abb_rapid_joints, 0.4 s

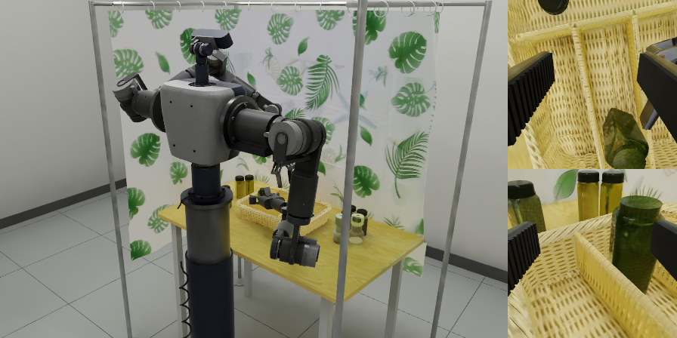R joints -99 92 63 -86 78 32 -91, 428 111 111, 49 84 -22, 87 -50 1, 73. L joints -30 106 -141 77 36 48 37, 503 19 168, -2 -20 -98, -98 19 -2, 58. Camera -1031 -1085 928, 72 60 -34, 64 -77 0
T_ROB_R: MoveAbsJ [-98.5,91.7,63.2,-86.0,78.0,31.7,-90.8], vmax, fine, tool0;
T_ROB_R: g_MoveTo 73.1;
T_ROB_L: MoveAbsJ [-30.1,106.0,-140.9,77.0,36.0,47.9,37.3], vmax, fine, tool0;
T_ROB_L: g_MoveTo 58.4;

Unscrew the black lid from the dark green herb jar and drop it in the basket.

T_ROB_R: MoveAbsJ [-98.6,91.5,63.3,-85.8,78.5,31.7,-91.1], vmax, fine, tool0;
T_ROB_R: g_MoveTo 74.6;
T_ROB_L: MoveAbsJ [-42.8,104.7,-122.7,98.6,16.1,39.6,57.7], vmax, fine, tool0;
T_ROB_L: g_MoveTo 61.3;
